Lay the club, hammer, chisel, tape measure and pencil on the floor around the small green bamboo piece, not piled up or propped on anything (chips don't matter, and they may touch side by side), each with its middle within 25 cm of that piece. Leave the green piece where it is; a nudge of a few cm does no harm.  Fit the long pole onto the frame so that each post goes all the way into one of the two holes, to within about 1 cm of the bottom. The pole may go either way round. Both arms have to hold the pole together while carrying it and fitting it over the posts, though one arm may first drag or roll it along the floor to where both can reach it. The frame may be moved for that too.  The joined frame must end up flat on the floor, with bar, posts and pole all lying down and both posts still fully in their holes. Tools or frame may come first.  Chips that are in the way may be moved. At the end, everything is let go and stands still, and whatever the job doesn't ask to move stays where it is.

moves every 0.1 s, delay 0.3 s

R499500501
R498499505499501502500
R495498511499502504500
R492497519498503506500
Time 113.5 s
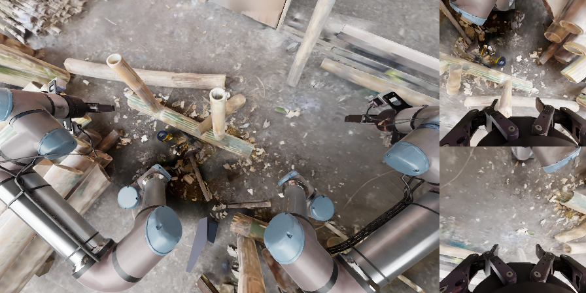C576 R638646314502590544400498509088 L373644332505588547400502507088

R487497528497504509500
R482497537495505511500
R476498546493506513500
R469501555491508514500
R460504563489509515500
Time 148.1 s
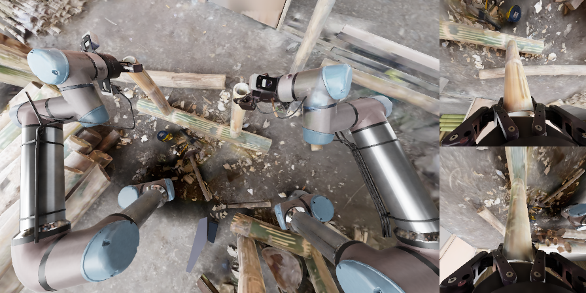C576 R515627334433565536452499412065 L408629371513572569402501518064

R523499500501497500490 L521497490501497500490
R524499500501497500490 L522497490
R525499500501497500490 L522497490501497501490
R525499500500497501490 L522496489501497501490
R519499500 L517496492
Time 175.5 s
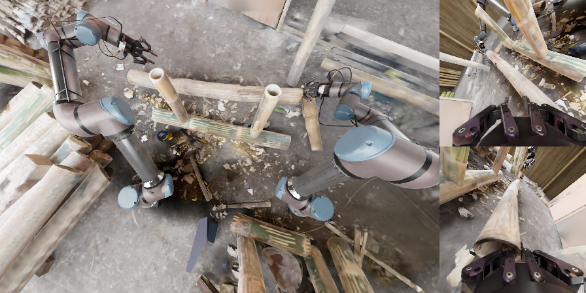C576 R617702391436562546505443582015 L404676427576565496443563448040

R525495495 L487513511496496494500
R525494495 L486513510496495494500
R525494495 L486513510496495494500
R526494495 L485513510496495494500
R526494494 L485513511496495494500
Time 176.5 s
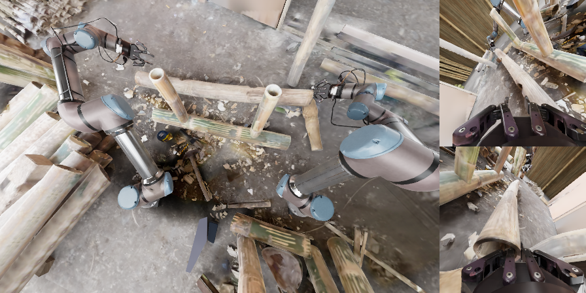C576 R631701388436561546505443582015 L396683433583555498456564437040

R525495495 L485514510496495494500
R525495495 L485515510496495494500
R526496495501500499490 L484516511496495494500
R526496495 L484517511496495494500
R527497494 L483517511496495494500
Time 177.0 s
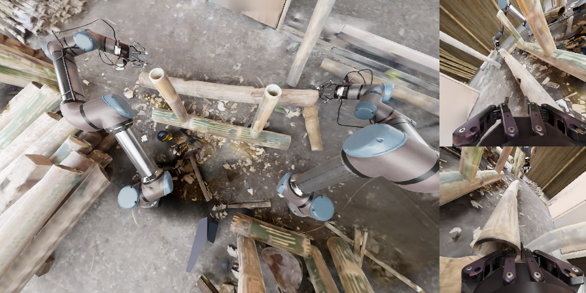C576 R638700386436561546505443582015 L392687436587550500463564432040

R527497494 L483517511496495494500
R526497494 L484516510496495495500
R525497495 L487517509497496496500
R525497495 L489519509498496496500
R525497495 L490520508498497497500
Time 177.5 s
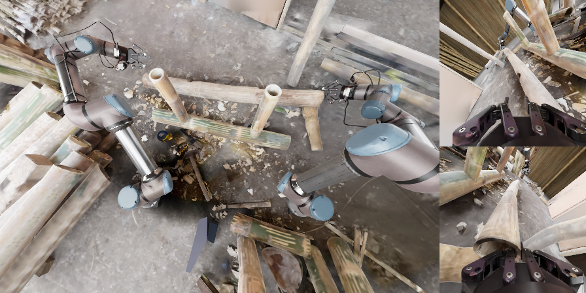C576 R645699385437562547504443582015 L387692439590544502471563428040

R526497494 L491522509498497497500
R526497494 L491523509498497497500
R527497494 L492523509498498497500
R527497494 L492523509498498498500
R526497494 L492522508498498498500
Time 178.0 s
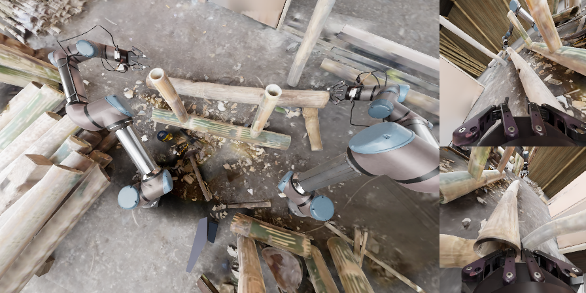C576 R651699383437562547504443582014 L384697441591541504475562426040

R526497494 L494523508
R526497494 L496524507
R526497494 L497525507
R526497494 L498525506
R526497494 L499525506
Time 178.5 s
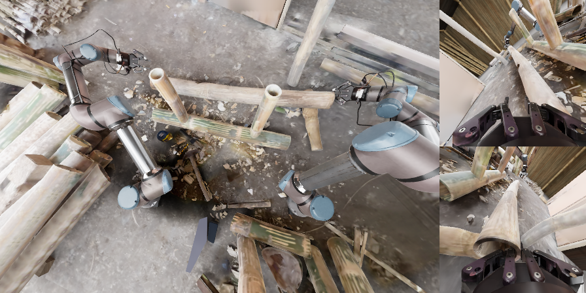C576 R659698381437562547504443582014 L382704444592539505478561424040

R526497494 L499525506
R526497494 L500525506
R525497494500501499490 L500525506
R520497495 L501520505
R515498497 L501519505
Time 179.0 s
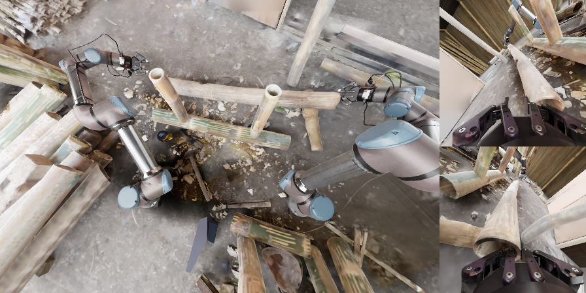C576 R665698380436562547504443582014 L382710446592539506479561424040

R510498498 L501518504
R507498499 L501517504
R505499499 L501517503
R504499499 L501516503
R503499499 L501515503
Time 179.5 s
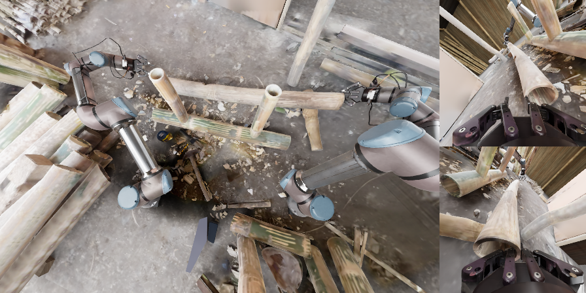C576 R670697379437562547504443582014 L382716447592539506479561424040

R503499499 L501514503
R503499499 L501513502
R503499499 L501511502
R503499499 L501511502
R503499499 L501510502
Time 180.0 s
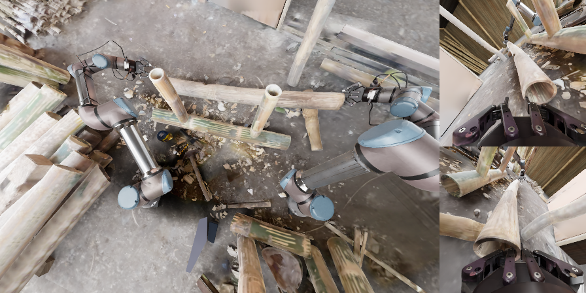C576 R670697379437562547504443582014 L382721448592539506479561424040

R503499499 L501509502
R503499499 L501508502
R503499499 L501507501
R503499499 L501507501
R503499499 L501506501
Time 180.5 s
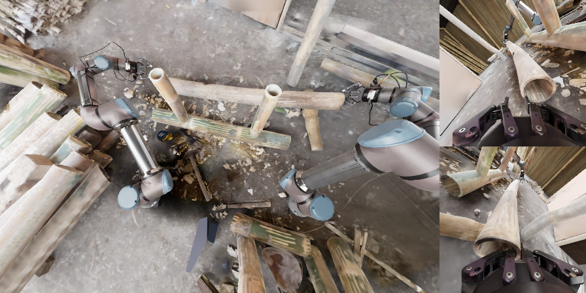C576 R670697379437562547504443582014 L382724448592539506479561424040

R503499499 L501506501
R503499499 L502506501
R503499499 L502506501
R503499499 L501506501
R503499499 L501506501
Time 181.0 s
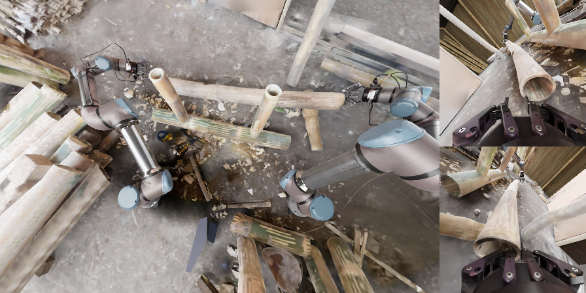C576 R670697379437562547504443582014 L382725449592539506479561424040

R503499499 L501506501
R503499499 L501505501
R503499499 L501505501
R503499499 L501505501
R503499499 L501504501
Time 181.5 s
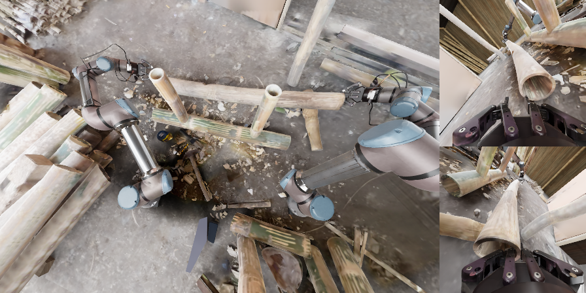C576 R670697379437562547504443582014 L382727449592539506479561424040

R503499499 L501503501
R503499499 L501502500
R503499499
R503499499
R503499499
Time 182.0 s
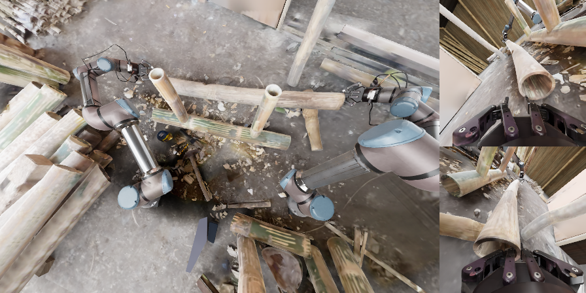C576 R670697379437562547504443582014 L382728449592539506479561424040

R503499499
R503499499
R503499499
R503499499
R503499499
R503499499 L503500500
R503499499 L511501497
R503499499 L522503493
R502499499 L533503487501499500500
R502499499 L541505481
R502499499 L543505477
R503499499 L537504478
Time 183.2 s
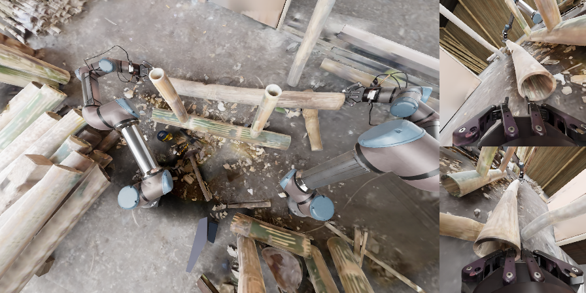C576 R670697379437562547504443582014 L385729448592539506479561424040

R503499499 L526502483
R503499499 L516501489
R502499499 L508499494
R502499499 L504499497
R502499499 L502498499
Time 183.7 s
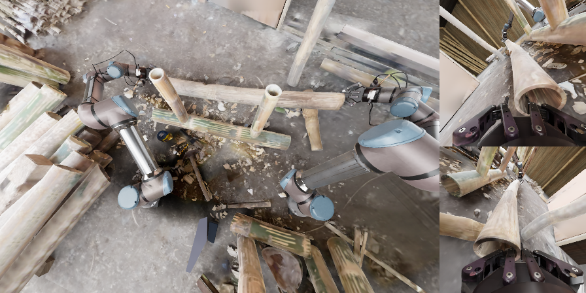C576 R670697379437562547504443582014 L396731443592539507479561424040

R503499499
R503499499
R503499499
R503499499
R502499499
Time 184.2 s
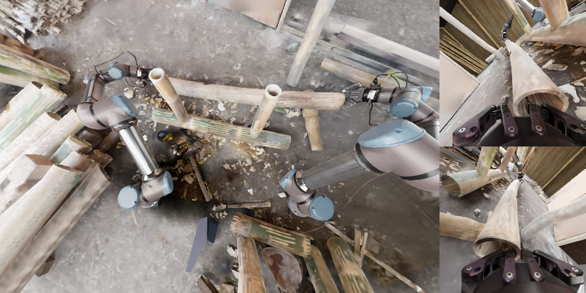C576 R670697379437562547504443582014 L397730441592539507479561424040

R502499499
R502499499
R502499499 L499500500500500500460
R503499499 L499500500500500500460
R503499499 L499501500500500500460
R503499499
R502499499 L500501500500500500473
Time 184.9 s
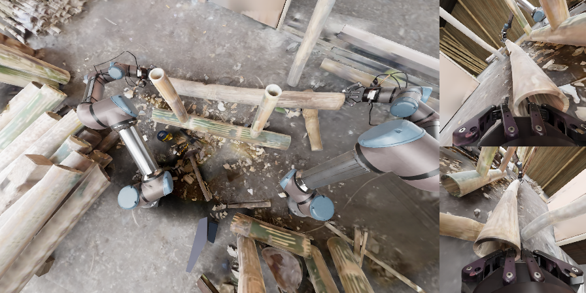C576 R670697379437562547504443582014 L397730441592539507479562424040

R502499499 L500502500500500500487
R502499499 L500502500500500500487
R502499500 L500502500500500500487
R502499500
R502499500
R503499499
R503499499
R502499499
R502499499
R502499499
R502499499
R502499499
R503499499
R502499500
R502499500
R502495500 L500498500
R502491500 L500494500
R502482500 L500485500
R502474499 L500477500
R503474498498500501490 L501474496497500499490
R505477496496499502490 L501473491495501499490
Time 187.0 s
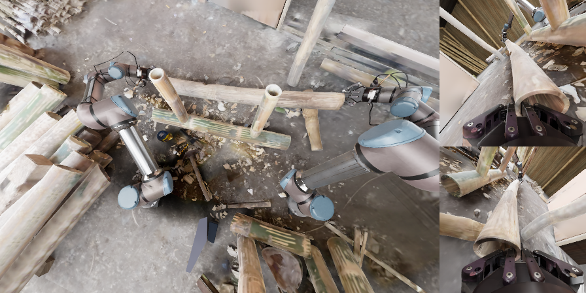C576 R670697379437562547504443582015 L397730441592539507480561424013

R506482494493499504490 L502477486492502498490
R507485493492499504490 L502479483490503498490
R508489492491499505490 L502480481490503498490
R507491493492499505490 L502483483491503498490
R508491493491499505490 L502483483491502498490
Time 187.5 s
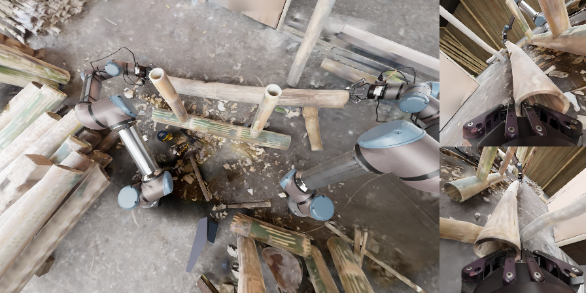C576 R671690378436563544505446584014 L398724439592538504479557421013

R508492493491499505490 L502483483490502498490
R508492492490499505490 L502483482490502498490
R508492492490499505490 L502482481489502498490
R508491492490499505490 L502482480489503497490
R507492493492500504490 L501484483490502498490
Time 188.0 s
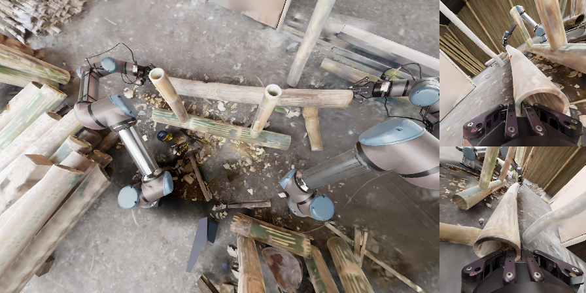C576 R672688376432563537506454589014 L399720434593536497478550416013

R507493493491500505490 L501484483490502498490
R507493492491500505490 L501486483490502497490
R507493492490500505490 L501485482489502497490
R508493491490499506490 L501485481488502497490
R508492491490499506490 L501485480488502497490
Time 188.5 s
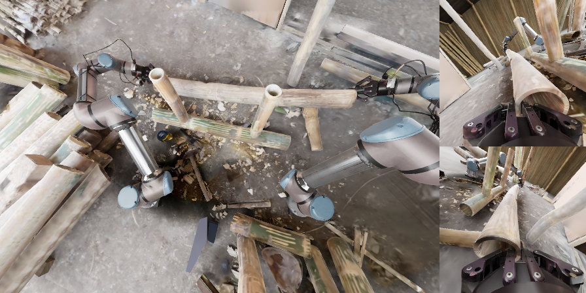C576 R674686375429563530506463593014 L399715428594534491477541412013

R507494493492500505490 L501490484490501497490
R507494493491500505490 L501489484490501497490
R507495492491500505490 L500489484489501497490
R507494492490500505490 L501487483488501497490
R507494491489500506490 L501486481487501496490
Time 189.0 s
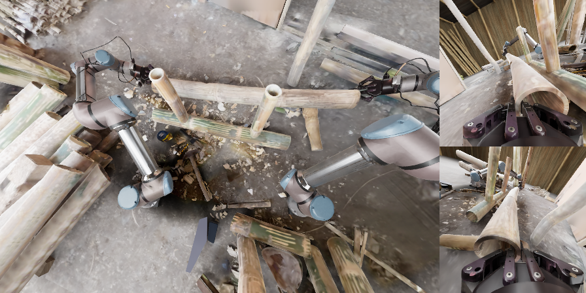C576 R675684372424561523507474596014 L400711422595529485476531408013

R507494491490500505490 L500488483488501496490
R506495491489500506490 L500487482487501496490
R506495491488500506490 L500487482486501496490
R507496490487500507490 L500486481485501496490
R507496490487500507490 L501486481484501495490
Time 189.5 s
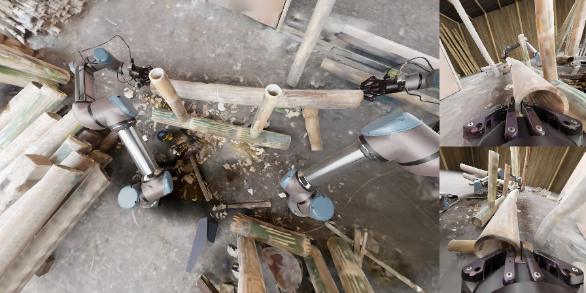C576 R677682370421559516508484598014 L401707417595523481476520405013

R506496490486501507490 L500485481483501495490
R506496489486501508490 L500485481482501494490
R506496489485501508490 L500484481482500494490
R505497490487501507490 L500486484484500495490
R504497490486501507490 L499485485483500495490
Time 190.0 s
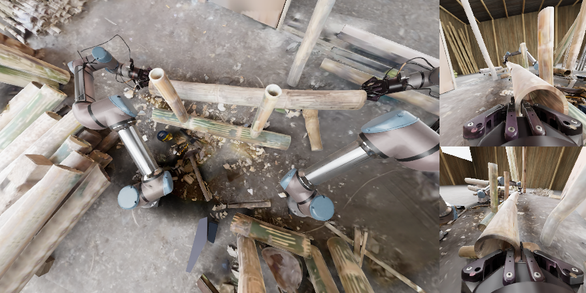C576 R678681368417556508508497600014 L401703412596517477475508403013

R504497489485501508490 L498485485482500494490
R503497489484502508490 L498484485481499494490
R502496488483502509490 L497481486480499493490
R501496487482503509490 L496480487479499493490
R500495487482503509490 L496480488479498493490
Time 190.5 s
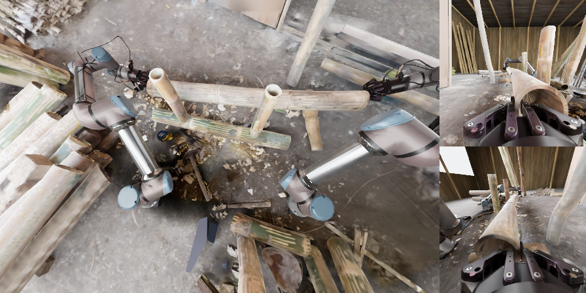C576 R678680365413550501508512599015 L402698407596507474475492404013

R498494488482503508490 L494479490479498493490
R497492488482503508490 L493478492479498494490
R496491488483503508490 L493478493479498494490
R497492490486502507490 L493482495483498495490
R496491491487502506490 L493481497484498495490
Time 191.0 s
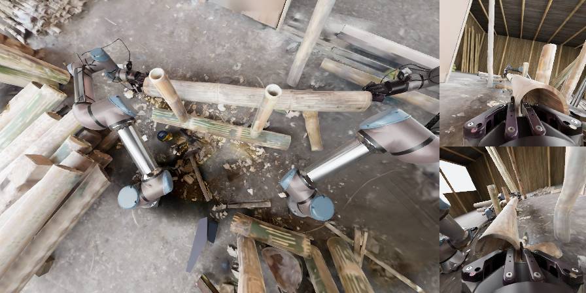C576 R678679362409542495508530595015 L401692404597495475475475407013

R495490491487502506490 L492481498484497495490
R494488491487503505490 L491479499484497495490
R493488490487503505490 L490478499484497495490
R488481489483504506490 L486470501480496495490
R484475487480504507490 L482462502476495494490
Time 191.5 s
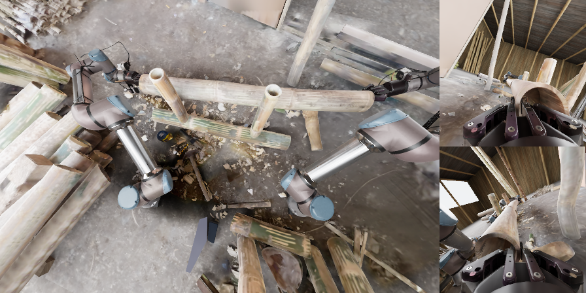C576 R676677360406534491508544589014 L399686402597486479475459412013

R477465485476504508490 L476452503472494494490
R473457484474505508490 L472444504470493494490
R469449484473505508490 L468437503469492495490
R466444485472505508490 L465433503469492495490
R463437485472504507490 L462430501469492497490
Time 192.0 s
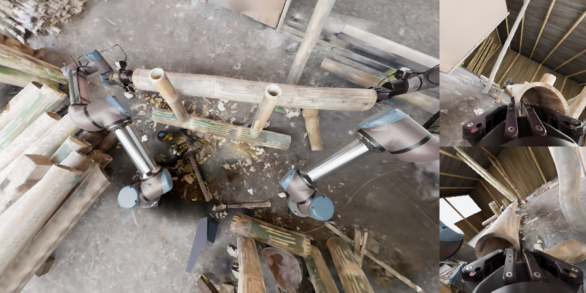C576 R671670356404525488507563578014 L394675403596476488476440423014

R461433486472503507490 L460428500469492497490
R460430485473503506490 L458428497470492499490
R460428485473502506490 L457428494471493499490
R460428483474502505490 L457431489472493500490
R460430480475502505490 L457433485473494501490
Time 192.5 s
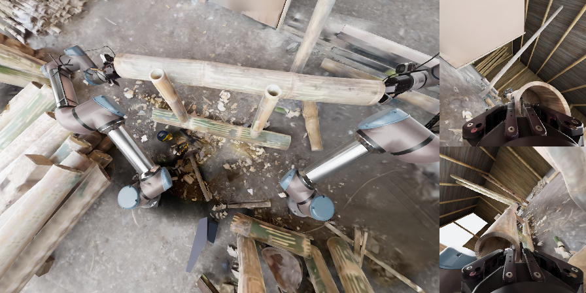C576 R661655353402515487504581559014 L385657403596472503479422442014

R461435476476502504490 L458438480475495502490
R461440471477502504490 L459443475476495502490
R463448466478501504490 L461450470477496502490
R464454461479501504490 L462456466478496502490
R470465464483501503490 L468467468482497502490
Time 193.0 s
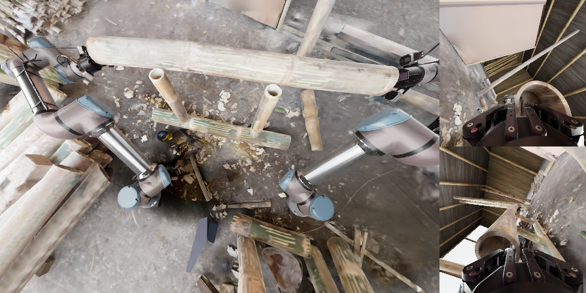C576 R649634348401506486500594535013 L373637400596475516482408465014

R477473468486501503490 L475475472486498502490
R483481472490501502490 L481482476489499502490
R487486477492501502490 L485487480492499501490
R490488480493501502490 L487490483493499501490
R491490482494501501490 L489492485494499501490
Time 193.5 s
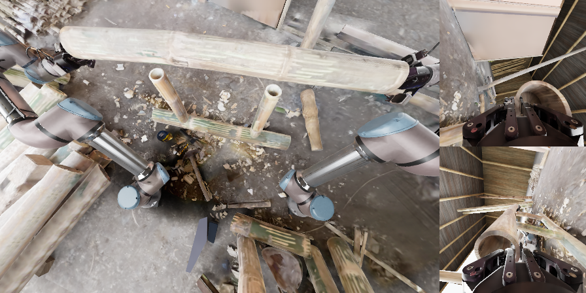C576 R638621337401499486497599515013 L362625391595482524486402485014

R493492485495501501490 L491493488495499501490
R494493487496501501490 L492494489496499501490
R495494488496500501490 L493495490496500501490
R496494488497500501490 L493495491497500501490
R496495489497500501490 L493496491497500500490
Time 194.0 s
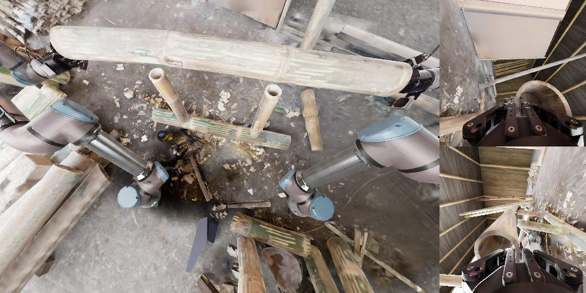C576 R635619332401497486496600509013 L359622386595485526487401491014

R496495489497500501490 L494496492
R497495490497501501490 L494497492497499500490
R497496491 L495497493
R497496492 L495497494
R498496492 L495497494498500501490
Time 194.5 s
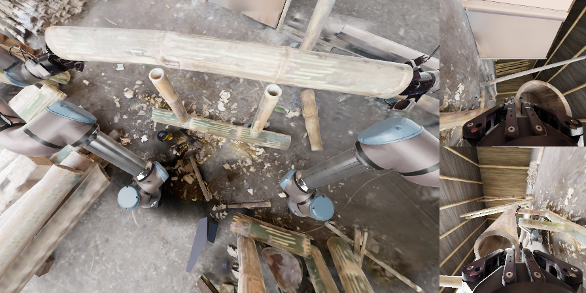C576 R634618330401496486495600506012 L358621384596486526487401494014

R498497493498501501490 L496497495
R499497493 L496498495498500501490
R499497494 L496498495
R499497495 L497498496
R499497495498500500490 L497498496
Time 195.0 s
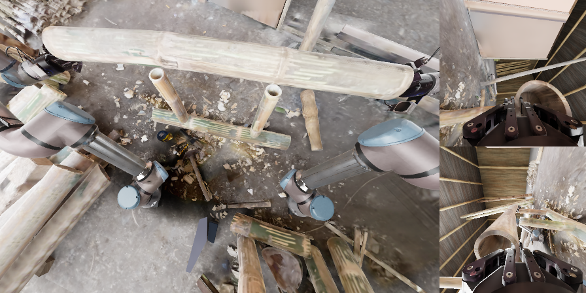C576 R632617328401495487495600504012 L356620382596487526488401496014

R499497495 L497498496498499500490
R499497495 L497498496
R499497495 L497498496
R499497495 L497498497
R499497495499501501490 L497498497
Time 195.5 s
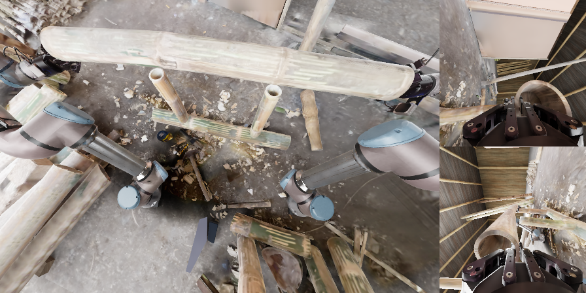C576 R632616327401495487495600503012 L356620381596488526488401497014

R499498494 L497498497
R499498494 L497498496499500500490
R500498495 L497499497
R500498497 L498499498
R501498498 L498500499
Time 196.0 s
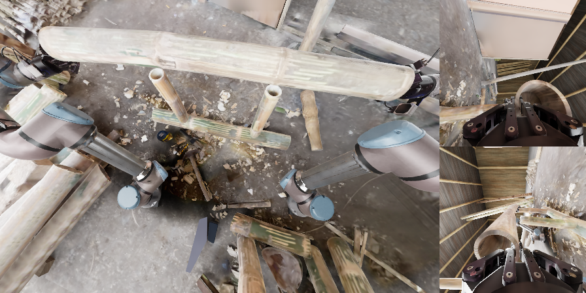C576 R631616326401495487495600502012 L355619380596488527488401498014

R501498498 L498500499
R501498498
R501498498
R501499498
R501499498
R501502496498500500490 L498503498499499500490
R500505495 L498506496
R500507493497500500490 L498509494498499500490
R500509492 L498510494
R499509492 L498510494498500500490
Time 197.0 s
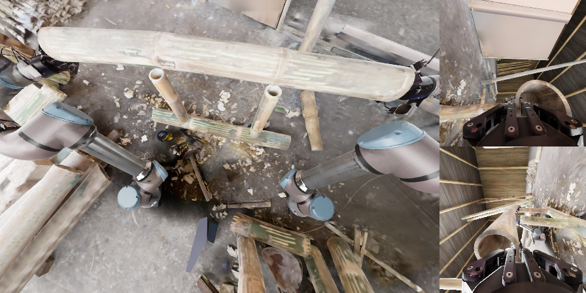C576 R631616325401495487494600501012 L355619379596489527488401499013

R499509492498501501490 L498510494
R499508493 L498509494498500500490
R500507494 L499508494
R500506494 L499507495
R500505495499501500490 L499506495498500501490
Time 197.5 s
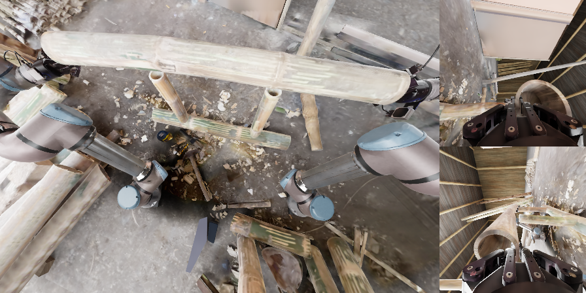C576 R630619323401494487494600499012 L355622378596489527489401500013

R500504495498500500490 L499506496
R500504495 L499505496
R500504496 L499505496
R500503496 L499504497
R500503496 L499504497
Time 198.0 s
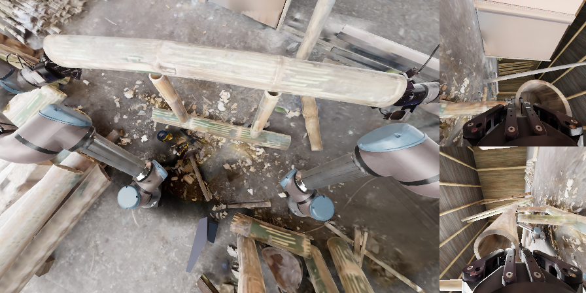C576 R630621322401494487494600498012 L354625377596490527489401502013

R500502496 L499503497
R500502496 L499503497499500500490
R500502496 L499503497
R500502496499501501490 L499503497
R500502497 L500503497
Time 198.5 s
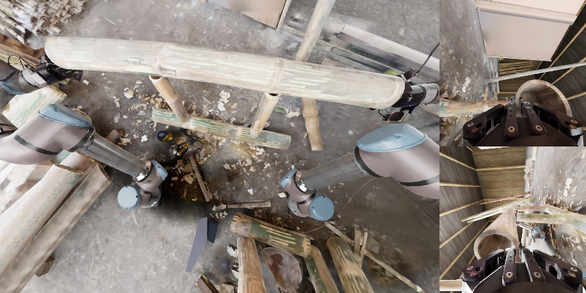C576 R630622321401494487494600497012 L354626376596491527489401503013

R500502497 L500503497
R500502497 L500503497499499500490
R500502497 L500503497
R500502497 L500502498
R500501497
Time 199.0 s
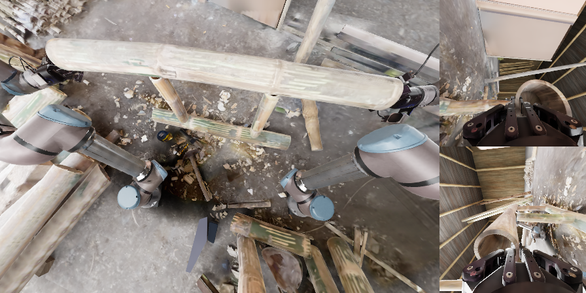C576 R630623320401493487494600497012 L354627375596491527489401503013

R500500498
hold
hold
hold
hold
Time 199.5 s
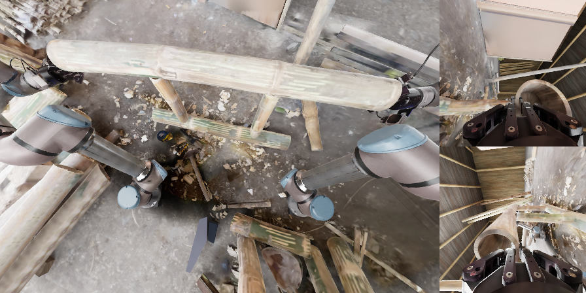C576 R630624320401493487493600496012 L354628375596491528490401504013

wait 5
R500503501 L499502500
R500505501502500500490 L499504500502500499490
R500507501 L499505500
R500508501 L499506500
R500508501 L499507500
R500508501 L500508500
R500508501 L500508501
R500508501 L500508500
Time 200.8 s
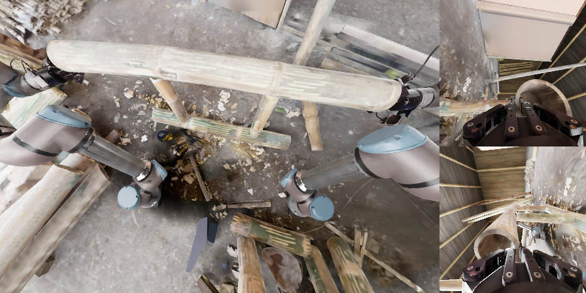C576 R630625320401493488493600497012 L354628375596490528489401502013

R500508501 L500508500
R500508501 L500508500
R500508501 L500508500
R500508500 L500508500
R500507500 L500508500
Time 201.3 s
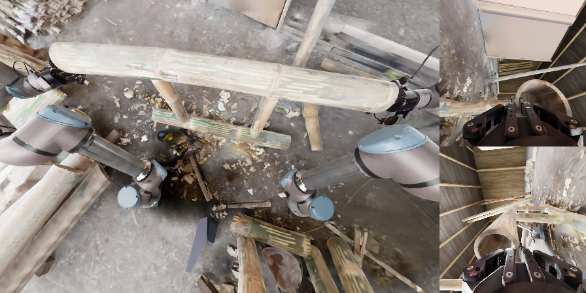C576 R630626320401493488493600498012 L354630375595490528489401502013

R500507500 L500508500
R500507500 L500508500
R500507500 L500508500
R500510500 L500510500
R500513500 L500512500
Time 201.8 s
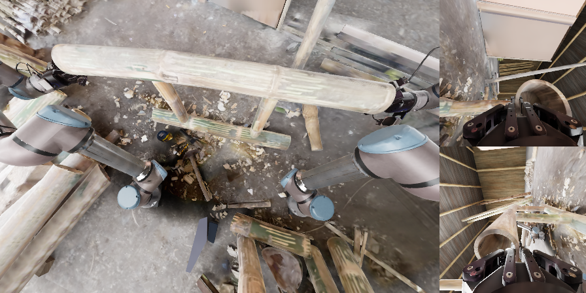C576 R630628320401493488493600498012 L354632374595490528489401502013

R500511500 L500511500
R500512500 L500512500
R500513500 L500513499
R500511500 L500511499
R500513500 L500513499
